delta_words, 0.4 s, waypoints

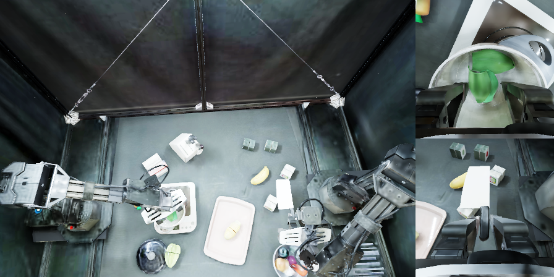R 266 895 124, -4 70 71, 100 2 4, 14. L -156 961 142, 2 100 0, 84 -1 54, 45. Camera 1009, -2 91 42, 100 2 0

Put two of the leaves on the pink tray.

R tipaway 0 close 14 L right 0 close 8
